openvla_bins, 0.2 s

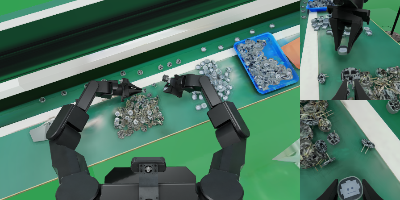R 84 -57 1271, -63 14 76, 19 -93 33, 28. L -51 -47 1212, 96 1 28, 9 93 -36, 8. Camera 1226, 0 -35 -94

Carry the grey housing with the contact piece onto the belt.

127 132 117 128 148 114 59 130 128 128 127 129 127 6
